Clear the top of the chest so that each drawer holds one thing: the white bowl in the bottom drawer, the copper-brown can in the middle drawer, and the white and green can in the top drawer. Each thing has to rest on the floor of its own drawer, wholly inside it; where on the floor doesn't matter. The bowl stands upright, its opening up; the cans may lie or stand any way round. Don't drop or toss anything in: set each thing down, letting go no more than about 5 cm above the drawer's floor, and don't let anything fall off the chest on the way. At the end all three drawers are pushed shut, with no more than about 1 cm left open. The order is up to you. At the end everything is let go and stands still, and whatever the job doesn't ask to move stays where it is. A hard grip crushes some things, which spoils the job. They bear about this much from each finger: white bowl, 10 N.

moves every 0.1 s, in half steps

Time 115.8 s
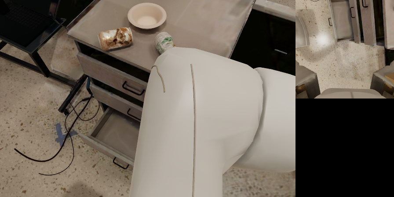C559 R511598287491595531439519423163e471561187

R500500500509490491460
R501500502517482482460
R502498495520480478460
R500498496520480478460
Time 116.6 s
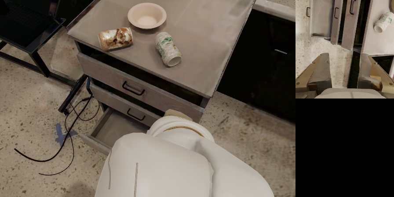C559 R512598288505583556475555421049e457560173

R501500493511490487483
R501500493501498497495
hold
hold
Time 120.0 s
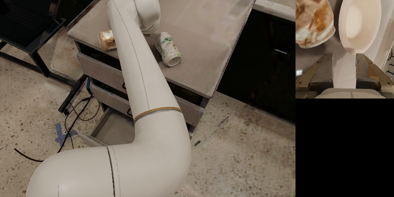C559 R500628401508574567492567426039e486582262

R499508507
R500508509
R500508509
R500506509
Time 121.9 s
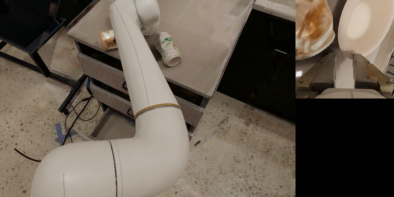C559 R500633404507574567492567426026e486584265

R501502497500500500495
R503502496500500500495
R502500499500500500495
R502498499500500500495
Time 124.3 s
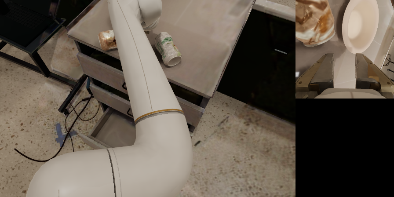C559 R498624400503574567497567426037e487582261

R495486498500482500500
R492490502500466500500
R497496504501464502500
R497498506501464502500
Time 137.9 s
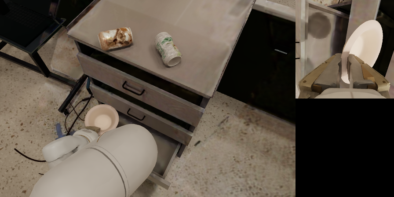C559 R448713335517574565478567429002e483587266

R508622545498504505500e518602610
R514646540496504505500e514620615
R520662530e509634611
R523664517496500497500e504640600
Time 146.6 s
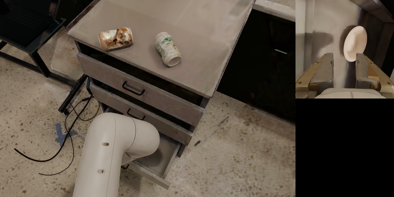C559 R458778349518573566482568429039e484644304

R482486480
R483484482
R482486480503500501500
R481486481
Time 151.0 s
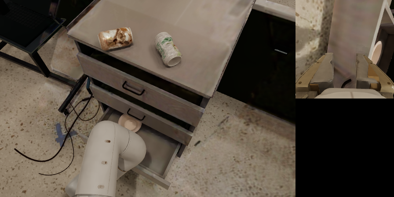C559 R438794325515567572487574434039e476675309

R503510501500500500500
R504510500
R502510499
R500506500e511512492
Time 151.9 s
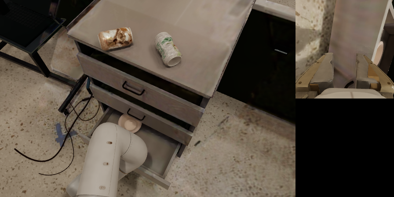C559 R438796326515568572487574434039e477677308

R513500520
R516498521
R516498521
R515498524
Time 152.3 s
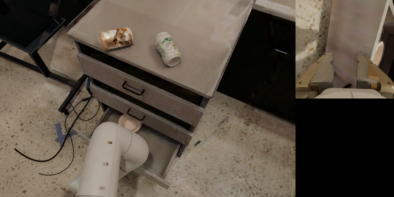C559 R440796329514568572487573433039e478675308

R514496522
R520494528
R520494530e512488493
R522494533e512488493
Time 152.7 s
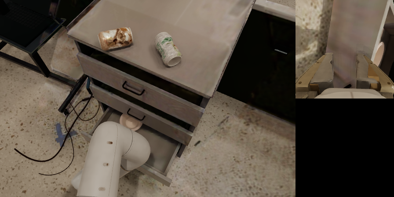C559 R442796333514568572487573433039e479673308

R522494533
R522494533
R522494533
R522494533
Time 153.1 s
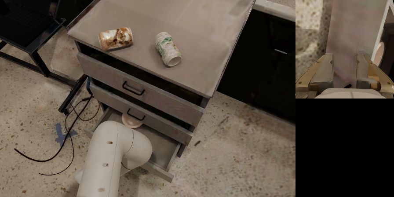C559 R445796338514568572487573433039e480670307

R522494533
R522494533
R522494533
R518494525
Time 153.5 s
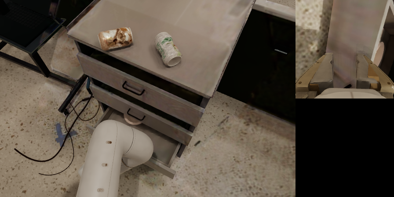C559 R448796343514568572487573433039e481668308

R518494525
R519496526
R522494533
R523494535
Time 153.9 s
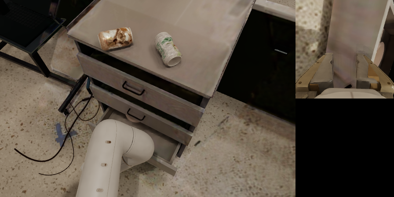C559 R450797348514568572487573433039e481666308

R522494533
R522494533
R518494525
R518494525
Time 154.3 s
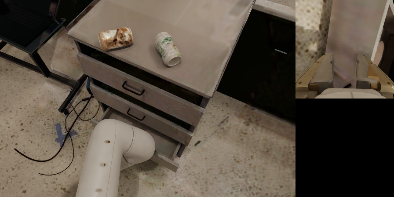C559 R453796352514568572487573433039e481665308

R517496527
R520494533
R521492534
R521492534
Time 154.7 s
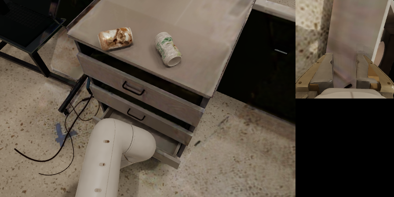C559 R456797357514568572487573433039e482664308

R521492534
R516492526
R515494524
R515496528
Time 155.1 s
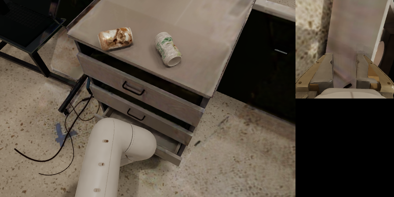C559 R458797361514568572487573433039e482663308

R518494534
R521492534
R520492533
R521492534
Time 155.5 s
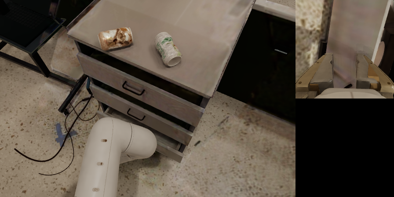C559 R461797366514568572487573433039e481662308

R514492526
R514492526
R514496526
R517494532
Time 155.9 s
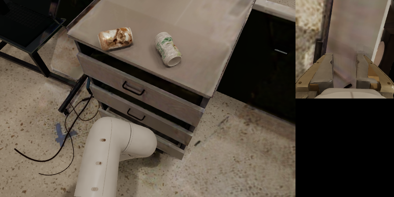C559 R463797370514568572487573433039e481662308

R518494529
R516494526
R509496518
R506496511
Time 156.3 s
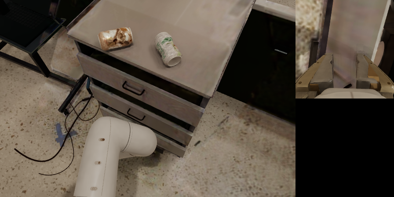C559 R465797373514568572487573433039e481661309

R505486502504500498500
R503476494506500499500
R501472486
R499476480502502499500
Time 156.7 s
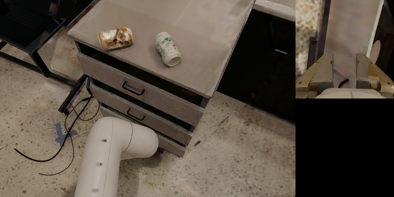C559 R465793371515566574488575435039e482660308

R497476481504504498500
R497476481
R497476481503502501500
R500474482
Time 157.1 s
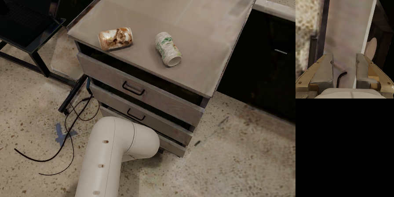C559 R464788368516565575487576437039e484657306

R500476482504500500500
R500474484
R500474484504502498500
R501472486
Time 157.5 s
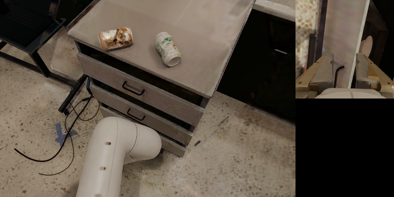C559 R464783364517562576488578439039e486654305

R500474484503502501500
R502472483
R502474483504502500500
R503474485
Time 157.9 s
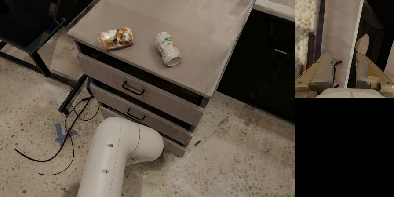C559 R464778361518561577487579441039e488651303

R501482488
R503478494502502499500
R507474492504502498500
R509470491504502500500
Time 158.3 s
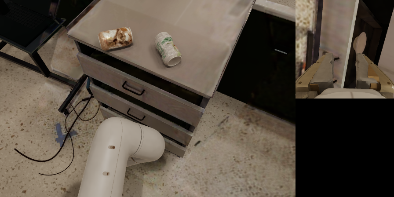C559 R464774359519559578487580442039e489648302

R509470491
R509470491504502500500
R509470491
R509472491504502498500
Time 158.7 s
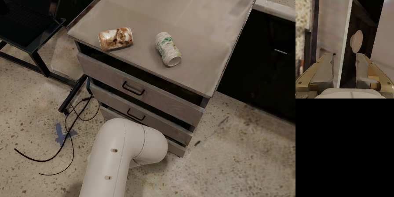C559 R465769357520558579487582444039e491645299

R510468493
R505480493
R509478495503502501500
R510474493504502500500
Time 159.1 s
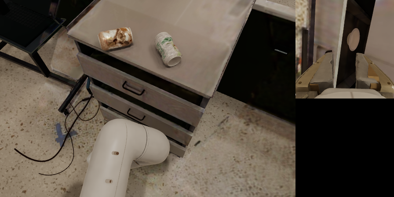C559 R467764356520556580487583445039e492641297

R512470493
R511470494504502498500
R512470493
R510470493503502501500
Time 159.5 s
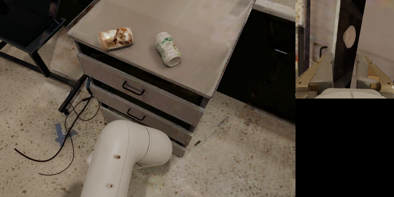C559 R469759354522554581487584447039e494637295

R512470493
R512470493504502498500
R507478496
R507480496
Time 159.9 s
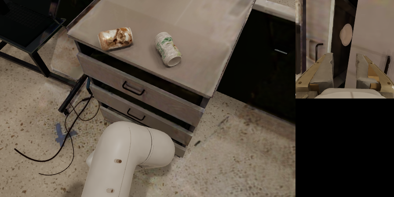C559 R470754353523553582487585449039e495634292

R511474494504502500500
R511470492
R510470493
R512470493504502498500
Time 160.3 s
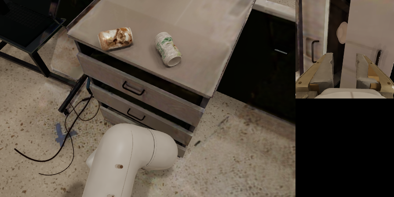C559 R472748352523551583487586451039e497630289

R511470494
R510470493504502500500
R511470494
R509480495
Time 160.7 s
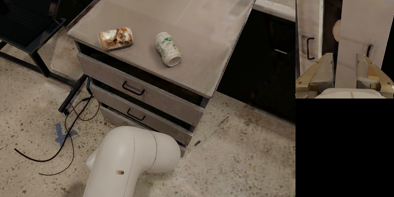C559 R474743351524549584486587453039e498626286

R512482501
R516480505502500499500
R520476508504502498500
R520476508
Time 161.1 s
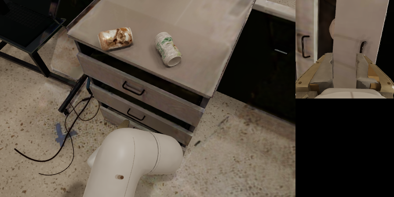C559 R476739352525548584487588454039e498622284

R521476509504502498500
R524474510
R522474511504502500500
R517480507
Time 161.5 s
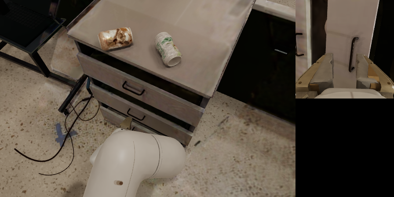C559 R480735354526546585487589456039e499619282

R514494509
R512500514
R511502517
R508504516
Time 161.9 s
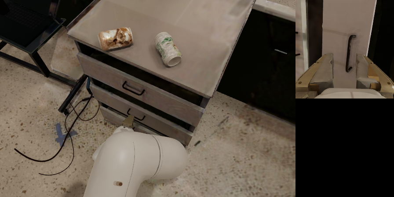C559 R482735357526546585486589456039e500619281

R508504514
R507504512
R504504512
R503502510
